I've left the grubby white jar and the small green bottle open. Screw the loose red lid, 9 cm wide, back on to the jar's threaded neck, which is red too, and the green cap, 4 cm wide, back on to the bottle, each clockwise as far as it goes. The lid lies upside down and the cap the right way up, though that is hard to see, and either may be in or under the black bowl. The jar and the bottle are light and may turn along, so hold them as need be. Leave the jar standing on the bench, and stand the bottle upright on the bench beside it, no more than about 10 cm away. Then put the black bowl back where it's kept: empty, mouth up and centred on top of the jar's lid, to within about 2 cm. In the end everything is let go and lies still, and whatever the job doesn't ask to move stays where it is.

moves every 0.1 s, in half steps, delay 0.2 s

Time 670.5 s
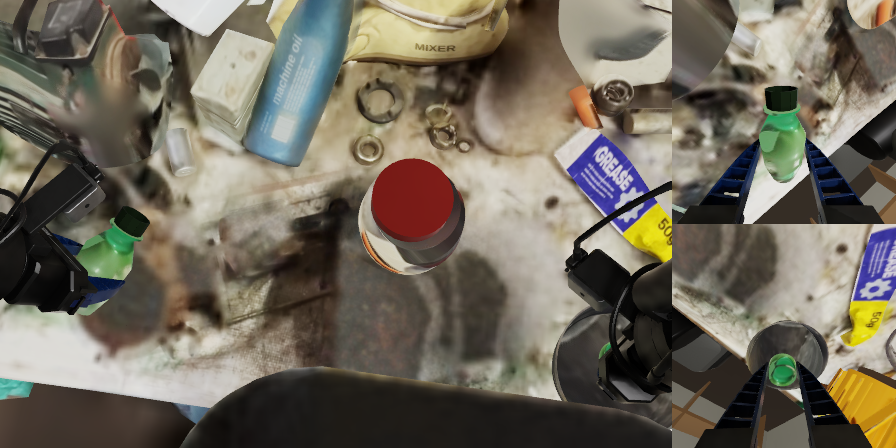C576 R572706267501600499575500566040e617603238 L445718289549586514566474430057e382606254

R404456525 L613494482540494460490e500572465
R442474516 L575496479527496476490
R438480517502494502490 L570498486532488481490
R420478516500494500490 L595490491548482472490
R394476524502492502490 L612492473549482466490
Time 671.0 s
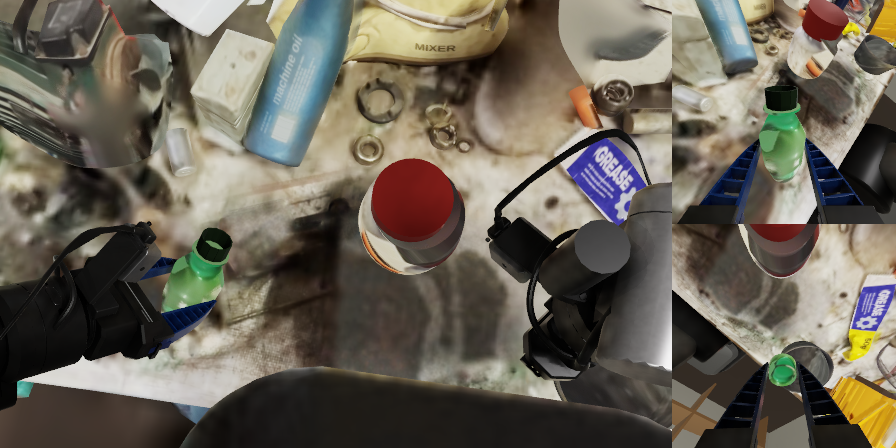C576 R555698270501600499574500567040e609608251 L467716288567563540562482424057e385622247

R398480524502492502490 L608494477551484466490
R398484522502492502490 L607494479551484466490e594636428
R398484522502492500490 L607494479550484468490e624628431
R397484520500492500490 L580518494536486478490
R397482520500494500490 L558542506521492487490
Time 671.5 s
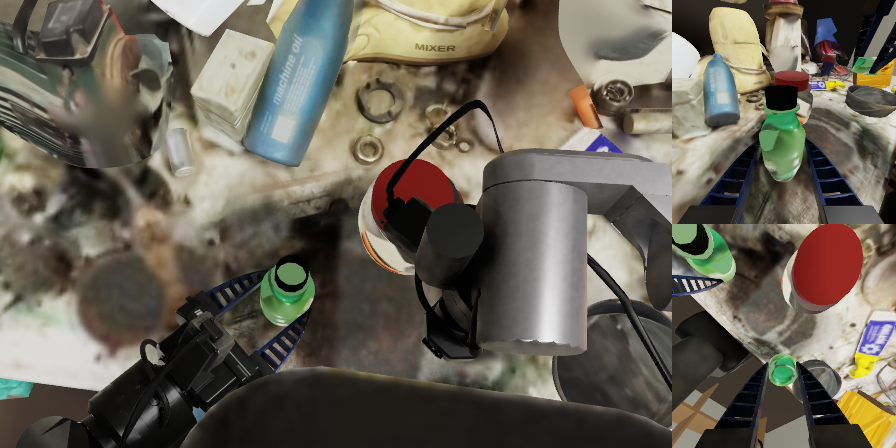C576 R527693276500600499569500572040e589614267 L497714283570511570571497430057e403652235

R403500521502496500490 L527538509511498496490
R407518522e411500533 L513522504
R430526514e429498522 L502516502
R500500500 L500500500500500500490
R500500500 L500500500
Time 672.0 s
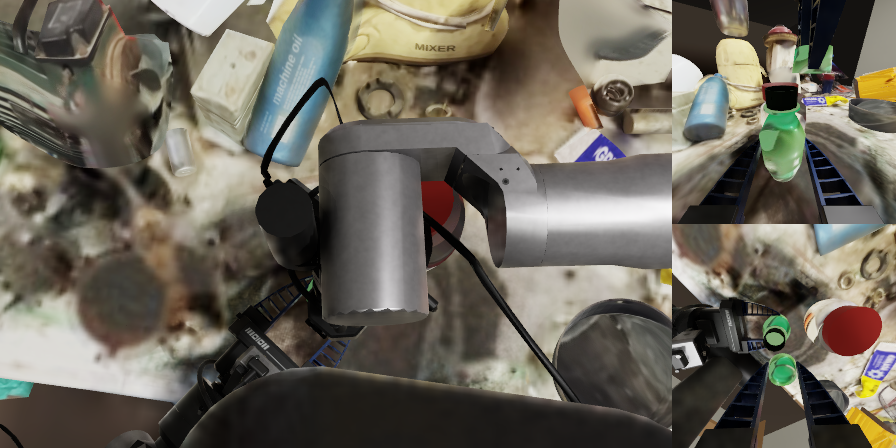C576 R506695279500600500567500574040e571616276 L503718284569500572572499431057e419662232

R491504504
R486502501
hold
hold
hold
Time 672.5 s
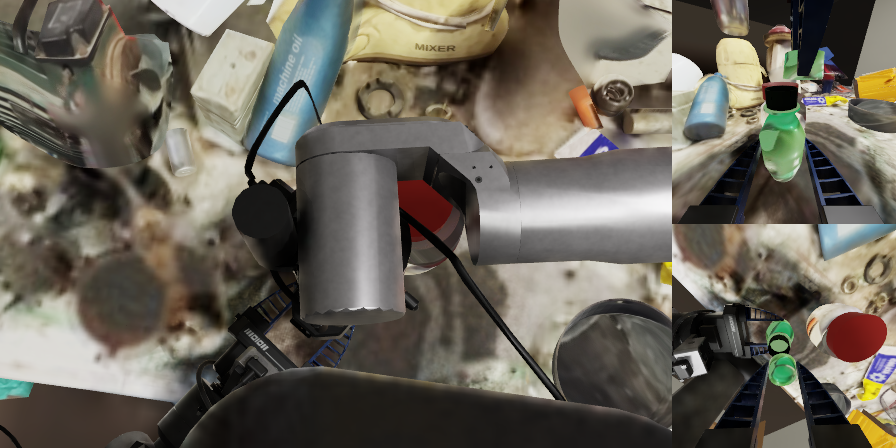C576 R506695279500600500567500574040e568616277 L502718284569501572572498431057e419662232

R498502500 L501498496500498502490
R496502497 L502498490499496504490
R496502497 L500502490
R494502497 L497502491498496502490
R494504497 L498502489497496504490
R494504497 L500502490496496501490
R495504495 L497504493
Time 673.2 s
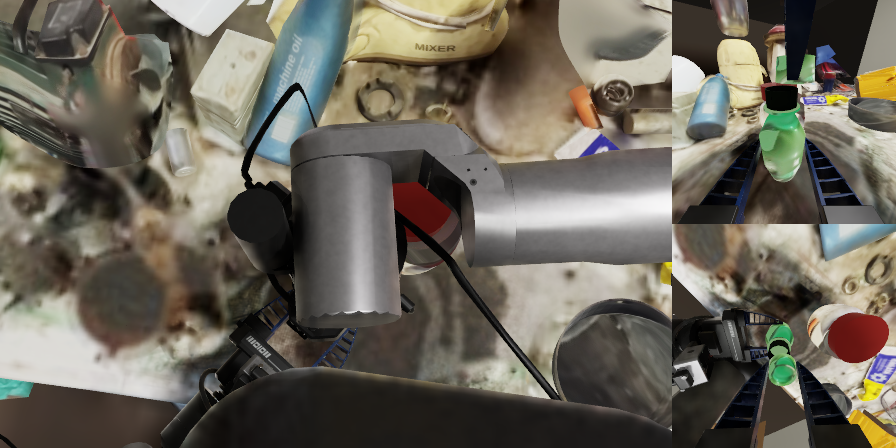C576 R505695279500600500567500574040e567616277 L503717281567503574574500433057e418662230

R493504495 L499506496498498502490
R491504492e493492505 L500508498
R491506492e493492505 L500510498
R493504495 L500512500
R493504495 L500510500
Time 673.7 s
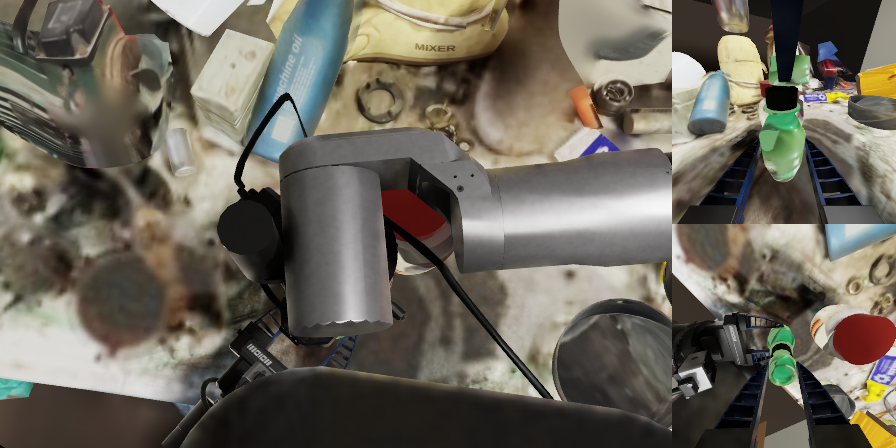C576 R503696277500600500567500574040e566616277 L503719280566505575575500434057e419662228

R496502497 L502508500
L502508498
L502508498
L502510500
L502508500
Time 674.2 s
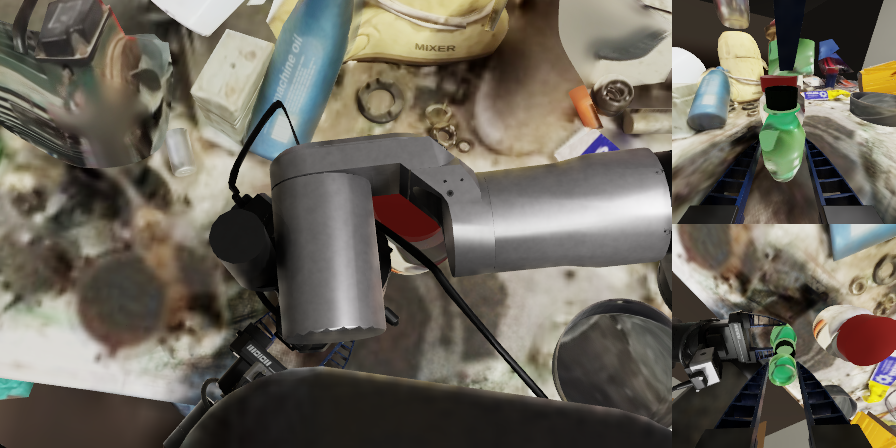C576 R502697277500600500567500574040e565616277 L502721280566504575575500434057e421663228

L500500500
L500500500500500500490
hold
hold
hold
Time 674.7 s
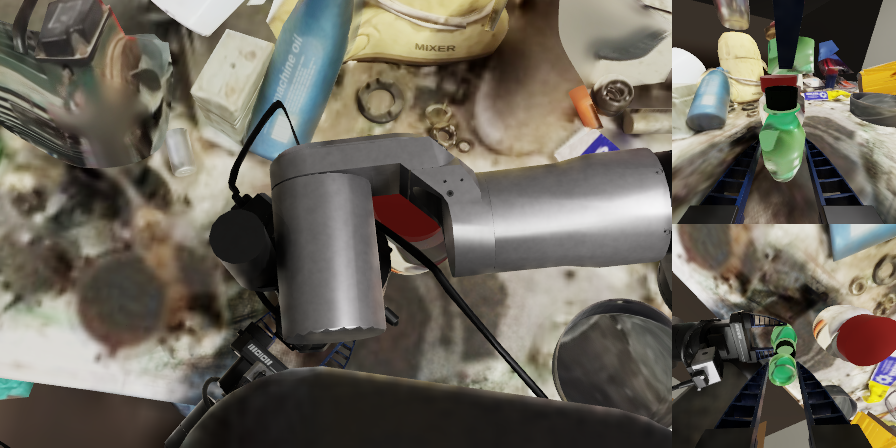C576 R502697277500600500567500574040e565616277 L502721281566503575575500434057e422663228

hold
R499504504
R499508508
R499508508
R497510506
R497512508
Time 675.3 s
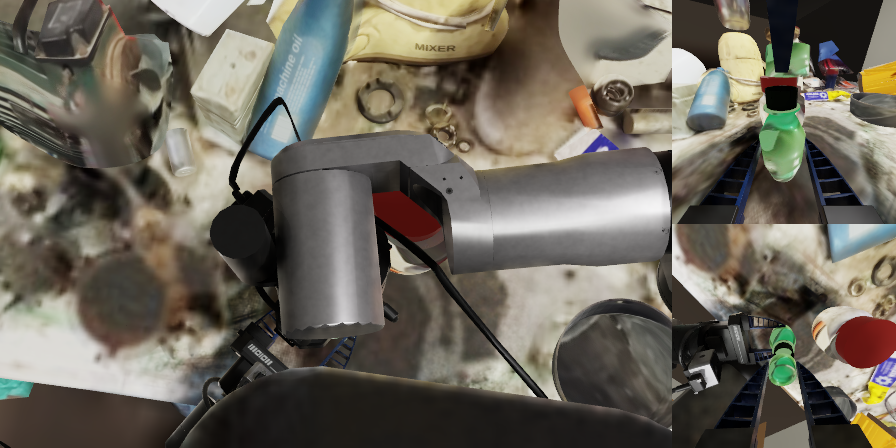C576 R502698278500600500567500574040e564616277 L503721281566503575575499434057e422664228

R497510508
R499512504
R500514500
R500512498
R500512500
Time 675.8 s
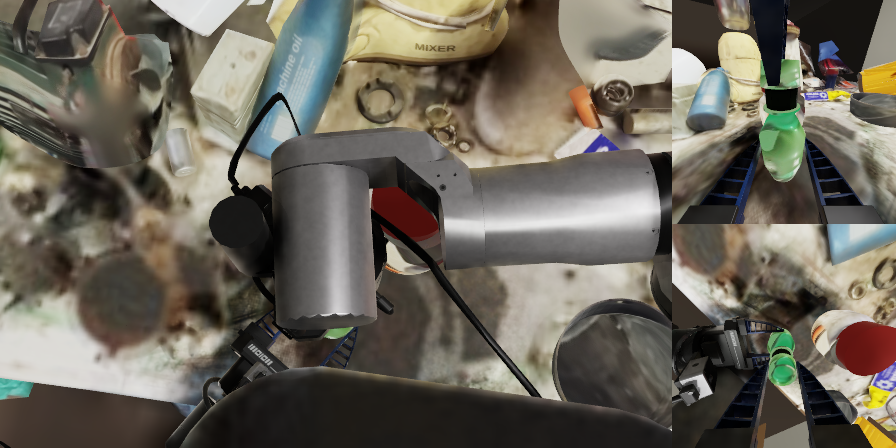C576 R502701279500600500567500574040e564617277 L503721281566503575575499434057e422664228

R500514500
R500510500
R500508500
R500508500
R502510500
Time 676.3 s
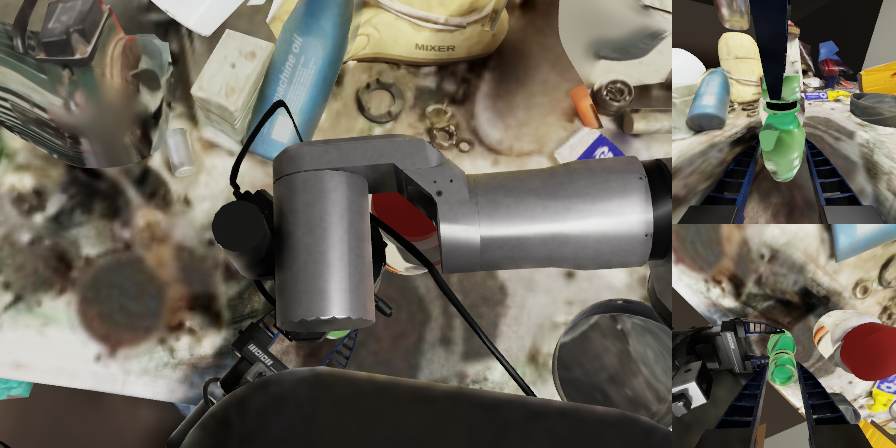C576 R502703279500600500567500574040e563618277 L503721281566503575575499434057e422664228

R500510500
R500512500
R500500500
R500500500
R500500500
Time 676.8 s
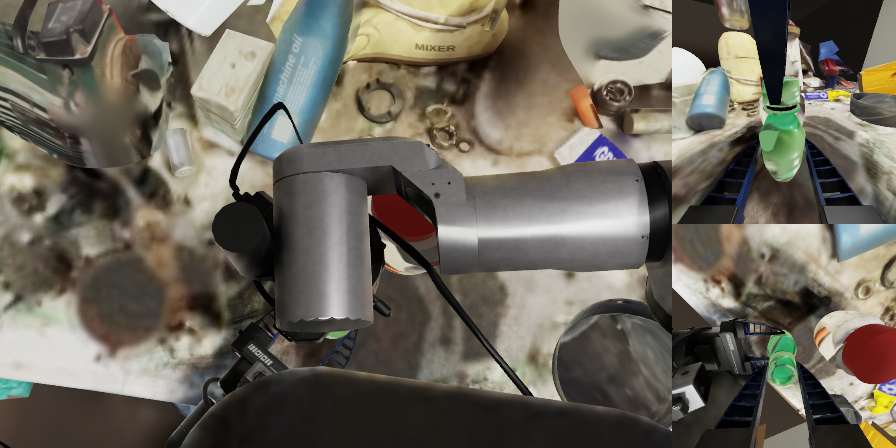C576 R501704279500600500567500574040e563619276 L503722281566504575575499434057e422664228

R502498498
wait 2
R500502500
R500506500500518500490
R500508500500538500490
R500506500500544500490
R500504500500544500490
